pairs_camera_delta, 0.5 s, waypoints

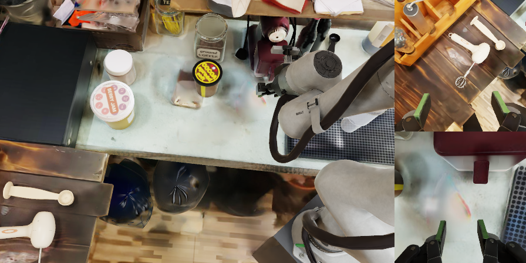R 228 -123 1152, -21 9 97, 98 -2 21, 51. L -380 306 626, -32 -4 95, 76 -60 24, 91. Camera 1100, 0 -37 -93

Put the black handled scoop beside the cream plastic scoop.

R: position x=+190 y=-73 z=+13 rotation rx=+6.4 ry=+3.1 rz=+22.6 grip=-1
